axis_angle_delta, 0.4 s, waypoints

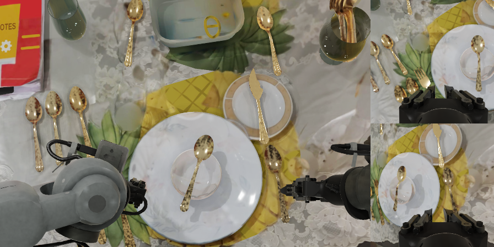R 250 -248 124, 24 36 -90, -25 -87 -42, 25. L 350 25 131, 22 -15 -96, -56 -83 0, 20. Camera 155 -22 1174, 25 -8 -97, -29 -96 0

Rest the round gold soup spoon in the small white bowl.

right position: 0.0 0.0 0.0; rotation: -0.95 -0.28 -0.14 0.1; gripper: 2.6
left position: 0.5 7.5 3.4; rotation: -0.63 -0.25 -0.73 0.3; gripper: 2.1
